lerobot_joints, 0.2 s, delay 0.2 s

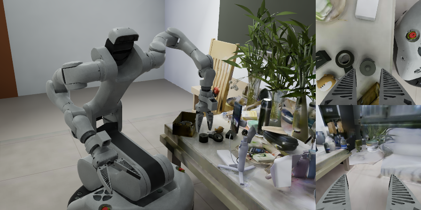R joints -126 9 8 -163 2 -18 10, 336 -267 174, 93 -2 -38, -2 -100 0, 119. L joints 162 49 -89 -140 -66 66 -18, 92 490 78, 0 0 -100, -31 -95 0, 70. Base. Camera 1148 -857 846, -69 64 -34, 68 73 0
{"right_j1.pos": -126.3, "right_j2.pos": 9.0, "right_j3.pos": 7.8, "right_j4.pos": -162.5, "right_j5.pos": 1.8, "right_j6.pos": -18.0, "right_j7.pos": 10.4, "right_grip.pos": 99, "left_j1.pos": 162.0, "left_j2.pos": 49.0, "left_j3.pos": -89.2, "left_j4.pos": -140.5, "left_j5.pos": -66.1, "left_j6.pos": 66.3, "left_j7.pos": -18.2, "left_grip.pos": 58, "forward.pos": 0.0, "left.pos": 0.0, "turn_left.pos": 0.0}

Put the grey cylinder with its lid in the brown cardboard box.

{"right_j1.pos": -126.3, "right_j2.pos": 9.0, "right_j3.pos": 7.8, "right_j4.pos": -162.5, "right_j5.pos": 1.8, "right_j6.pos": -18.0, "right_j7.pos": 10.4, "right_grip.pos": 99, "left_j1.pos": 160.8, "left_j2.pos": 50.2, "left_j3.pos": -85.0, "left_j4.pos": -139.1, "left_j5.pos": -64.4, "left_j6.pos": 64.3, "left_j7.pos": -16.8, "left_grip.pos": 62, "forward.pos": -0.1, "left.pos": 0.0, "turn_left.pos": 0.0}
